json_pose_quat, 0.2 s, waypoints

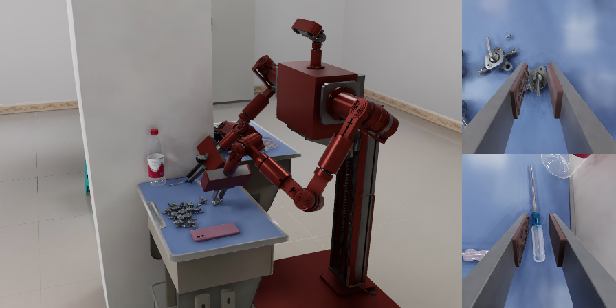R 435 -197 21, 65 -25 -71, 6 -92 38, 21. L 395 33 30, 4 -61 -79, -100 -6 0, 20. Camera 943 1677 830, -32 -88 -34, -94 34 0
{"right": {"position": [0.435, -0.197, 0.021], "rotation": [0.173, 0.921, 0.097, 0.336], "gripper": 0.021}, "left": {"position": [0.395, 0.033, 0.030], "rotation": [0.220, 0.691, -0.648, 0.233], "gripper": 0.020}}

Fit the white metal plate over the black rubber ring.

{"right": {"gripper": 0.022}, "left": {"position": [0.395, 0.033, 0.031], "rotation": [0.221, 0.688, -0.651, 0.232], "gripper": 0.015}}
